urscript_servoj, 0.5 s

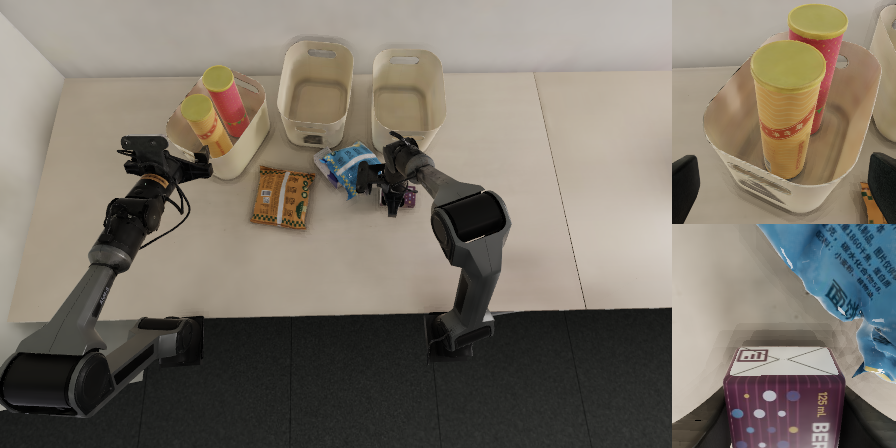R joints 19 116 -69 -3 49 -63, 338 -194 24, -1 -7 -100, 99 -13 0, 50. L joints -7 71 -40 2 8 -2, 362 272 231, 83 -4 -55, -5 -100 -1, 94. Camera -20 -35 919, 30 -1 -95, -2 -100 1
servoj([0.3238, 2.0224, -1.2097, -0.0452, 0.8538, -1.0955]) # right
rq_move(120) # right
servoj([-0.1230, 1.2476, -0.7038, 0.0274, 0.1319, -0.0351]) # left
rq_move(4) # left

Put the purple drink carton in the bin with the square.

servoj([0.2951, 1.8196, -1.2465, 0.0060, 0.9518, -1.0703]) # right
rq_move(136) # right
servoj([-0.2115, 1.3807, -1.0154, -0.0132, 0.5372, -0.1854]) # left
rq_move(0) # left
